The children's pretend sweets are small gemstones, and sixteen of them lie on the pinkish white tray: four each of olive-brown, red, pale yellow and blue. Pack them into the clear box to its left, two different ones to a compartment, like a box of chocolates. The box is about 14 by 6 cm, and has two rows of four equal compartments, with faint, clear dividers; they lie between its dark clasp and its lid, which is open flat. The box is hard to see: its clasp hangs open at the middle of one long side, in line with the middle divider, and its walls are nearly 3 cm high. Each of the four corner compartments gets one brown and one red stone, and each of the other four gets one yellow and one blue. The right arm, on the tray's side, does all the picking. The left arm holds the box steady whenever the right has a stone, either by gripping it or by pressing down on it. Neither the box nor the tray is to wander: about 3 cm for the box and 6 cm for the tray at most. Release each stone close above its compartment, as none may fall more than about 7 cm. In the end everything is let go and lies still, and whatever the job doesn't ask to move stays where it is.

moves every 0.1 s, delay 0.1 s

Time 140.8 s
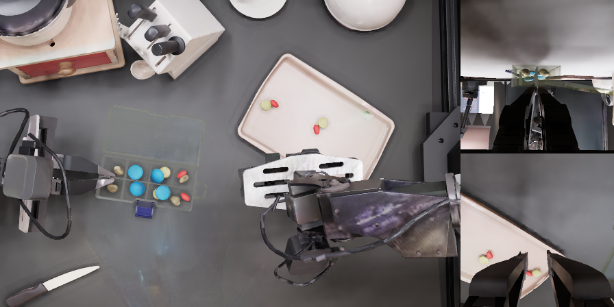C583 R540666251496599514600503507020 L479670245590543492509500600000

R545511503490514498500 L491510502500499505500
R535509503491514498500 L491511502500499505500
R525508503493511498500 L491511502499499505500
R519506502495508498500 L491510501499499505500
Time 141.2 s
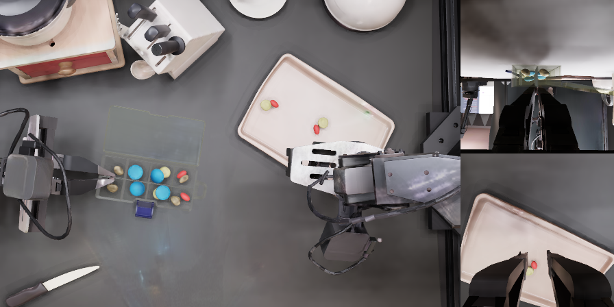C583 R554668252499600504600501491020 L479670245590543492509500600000

R512505501497505498500 L491510502500499504500
R508504501498503498500 L491510502500499504500
R505503501 L491510502499499504500
R505503501 L491510502499499505500
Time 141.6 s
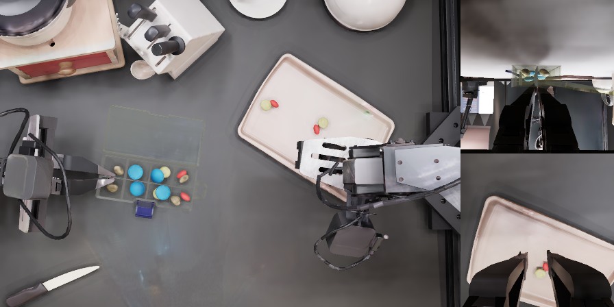C583 R557669252500600501599500486020 L479670245590543492509500600000

R504503501 L491510501499499504500
R505503502 L491511502500499505500
R504503501 L491510502500499505500
R504503501 L491510502499499504500
R505503502 L491510502499499504500
R504503502 L491511502499499505500
R504503501 L491509502500499505500
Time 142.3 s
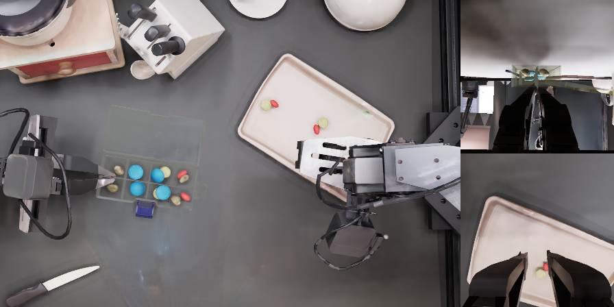C583 R557669252500600500599500486020 L479670245590543492509500600000

R504503501 L491510501500500505500
R504503502 L491510501499499504500
R505503501 L491510502499499504500
R504503501 L491510501499499504500
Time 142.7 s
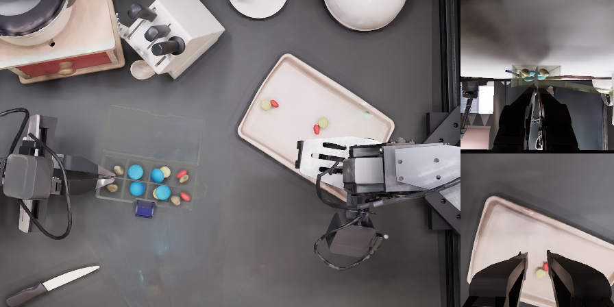C583 R557669252500600500599500486020 L479670245590543492509500600000

R504503501 L491509502500499504500
R505503501 L491510501500500505500
R505505509500514499510 L491510502500499505500
R506507516499526499510 L491510502499499505500
R506510527499537498507 L490511501499499505500
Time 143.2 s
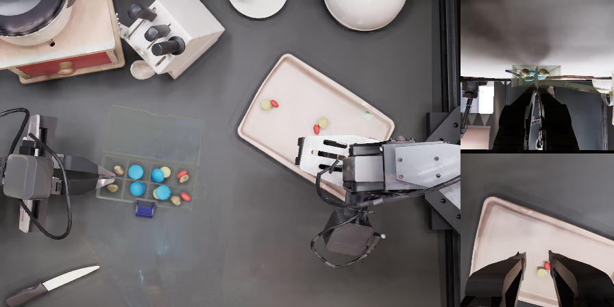C583 R557669253499600500597501477026 L479670245590543492509500600000

R507512534499543497500 L491510502500499505500
R506517533499543498500 L491510502500499504500
R503520528499541499500 L491510502499499504500
R501520516499528499500 L490511502499499505500
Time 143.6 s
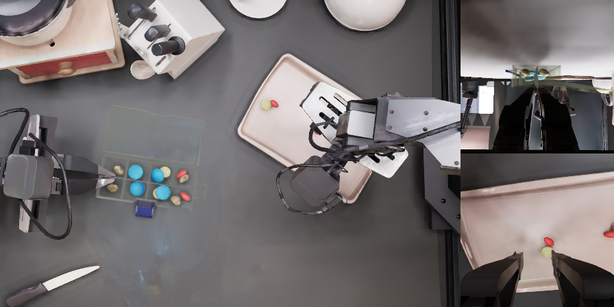C583 R558672263500600500574500433030 L479670245590543492509500600000

R502520507500517499500 L491510501499499505500
R501516502500508499500 L491510501500499504500
R503514500499504499500 L490511501500499505500
R505510500 L491510502500499504500
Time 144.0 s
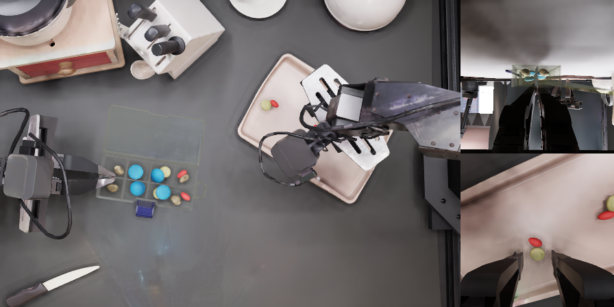C583 R558677266500600500560500420030 L479670245590543492509500600000

R505509499 L491510502499500505500
R505509499 L491510502499500505500
R504508499 L490511501500500505500
R505508500 L491510501500499505500
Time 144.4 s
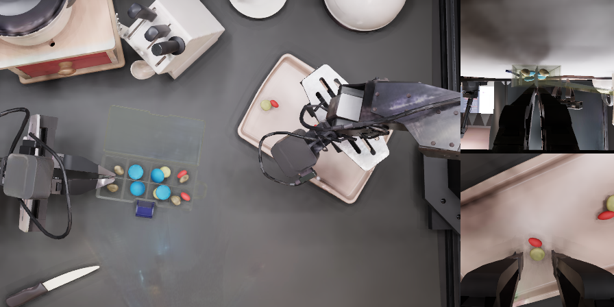C583 R558677266499600500559500420030 L479670245590543491509500600000

R505508499 L490511502499499505500
R504508499 L491510502500499504500
R504508499 L490511502500499505500
R505509499 L491510501499499504500
R505509500 L490511501499499505500
R504508500 L490510501500499505500
R504508499 L491509502500499504500
R504508500 L490511502499499505500
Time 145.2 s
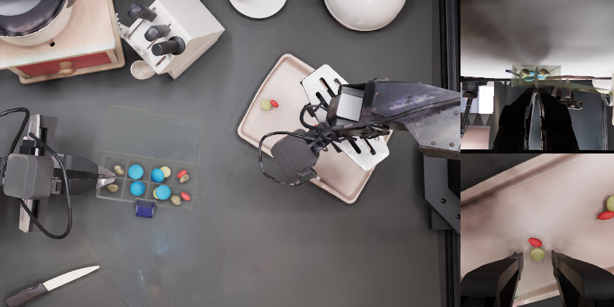C583 R558677266499600500559500419030 L479670245590543492509500600000

R504508499499501498471 L490511502499499505500
R504508499499501498471 L491510501500499504500
R506508497499501497483 L491510501500499504500
R507508496499501497487 L491510502500499504500
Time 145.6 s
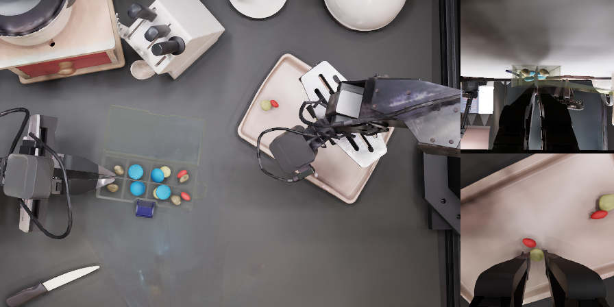C583 R557677268498600501559502419014 L479670245590543492509500600000

R508508496499500496487 L490510502500500505500
R508508496499500496487 L490510501500500505500
R508500496498500496490 L490511501499499505500
R508491495498501496490 L490511501499499505500
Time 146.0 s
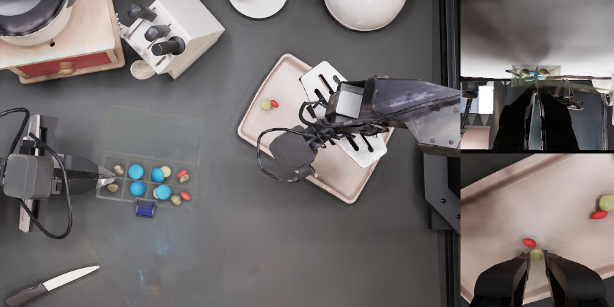C583 R557677268498600501559502419014 L479670245590543492509500600000

R500479493499501497490 L491510501499499504500
R488468492 L491510502499499504500
R467467485502491500490 L491510502500499504500
R451471481505483499490 L490510501500500505500
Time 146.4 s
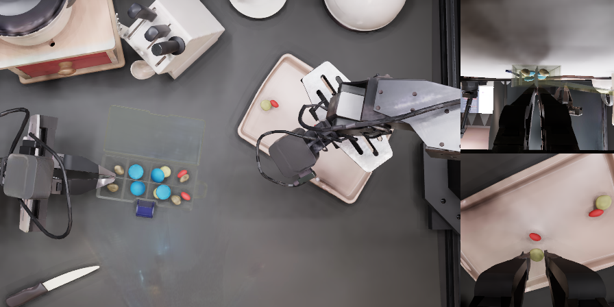C583 R555670265501600500559499420014 L479670245590543492509500600000

R441483475508475498490 L490510501499500505500
R438493474510470497490 L491511501500499505500
R436498474511466497490 L490511501500499505500
R435498475512465497490 L490511502499499505500
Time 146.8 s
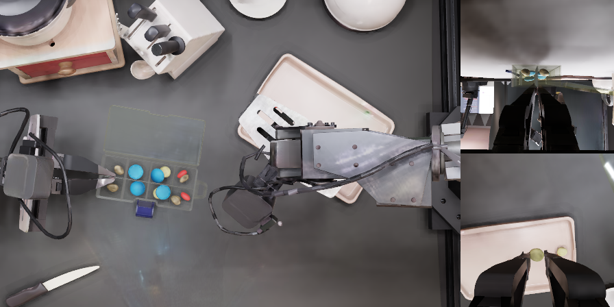C583 R534664258501599511581505442014 L479670245590543492509500600000

R435498475512464497490 L490511502499499505500
R435498475513463497490 L490511501499499505500
R434498475513463497490 L490511501500499505500
R434497475512464498490 L490511501500500505500
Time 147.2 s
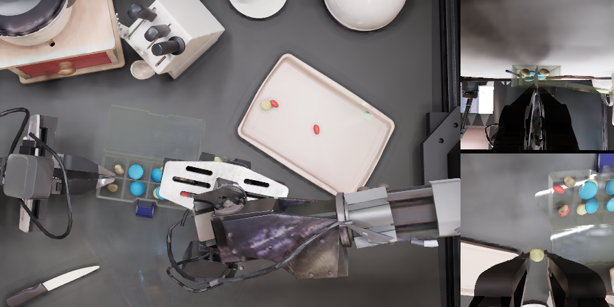C583 R511664249497597525599506486014 L479670245590543492509500600000

R442501478511466498490 L490511502500499505500
R451505482511467498490 L490511502499499505500
R464507487510471499490 L490511501499499505500
R474508491509474499490 L490511502499499505500
